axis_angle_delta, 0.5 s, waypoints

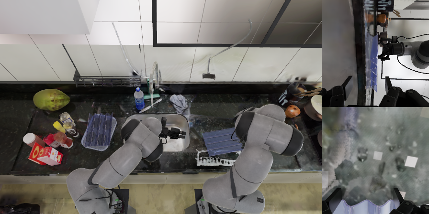R 374 -552 1, -4 14 -99, -98 -18 1, 88. L 423 -168 10, -15 -99 0, 1 0 100, 60. Camera -103 9 1257, 52 -1 -86, 0 -100 1

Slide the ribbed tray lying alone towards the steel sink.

right position: -3.6 6.7 0.9; rotation: -0.10 -0.07 -0.99 13.8
left position: 0.0 0.0 0.0; rotation: 0.21 -0.98 0.05 0.1; gripper: 6.0
